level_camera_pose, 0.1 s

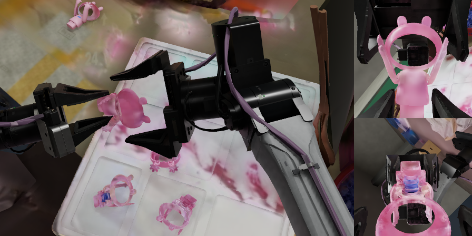R -72 513 278, -96 27 1, 19 69 -70, 89. L -112 541 295, 97 1 26, 18 70 -69, 36. Camera 814, 0 89 46, 100 0 0
R482628320404527501519569430089 L472635324597501526518570431036

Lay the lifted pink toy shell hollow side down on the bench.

R482628319404527501519569430090 L472635324597501526518570431020
